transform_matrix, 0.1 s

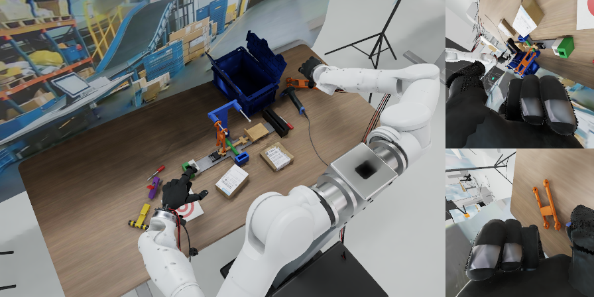R 504 -501 125, 4 -31 -95, -93 35 -15, 63, tips -36 -104 194, -29 -187 195, -19 -128 102, 4 -122 105, 16 -120 95. L 317 254 216, -14 -93 -33, 98 -17 8, 67, tips -39 94 196, -38 180 201, -21 118 118, -1 114 120, 10 115 110. Camera -109 453 1187, 43 -31 -85, -58 -81 0
right matrix: -0.376 -0.926 0.038 0.504 -0.885 0.347 -0.312 -0.501 0.276 -0.151 -0.949 0.125; gripper: 0.063; thumb: -0.036 -0.104 0.194; index: -0.029 -0.187 0.195; middle: -0.019 -0.128 0.102; ring: 0.004 -0.122 0.105; little: 0.016 -0.120 0.095
left matrix: 0.135 0.981 -0.138 0.317 0.309 -0.173 -0.935 0.254 -0.941 0.083 -0.327 0.216; gripper: 0.067; thumb: -0.039 0.094 0.196; index: -0.038 0.180 0.201; middle: -0.021 0.118 0.118; ring: -0.001 0.114 0.120; little: 0.010 0.115 0.110

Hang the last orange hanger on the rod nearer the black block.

right matrix: -0.516 -0.856 0.022 0.514 -0.848 0.507 -0.156 -0.539 0.122 -0.099 -0.987 0.125; gripper: 0.069; thumb: -0.039 -0.102 0.194; index: -0.031 -0.189 0.195
left matrix: 0.133 0.981 -0.138 0.317 0.309 -0.173 -0.935 0.254 -0.942 0.082 -0.326 0.216; gripper: 0.070; index: -0.037 0.180 0.201
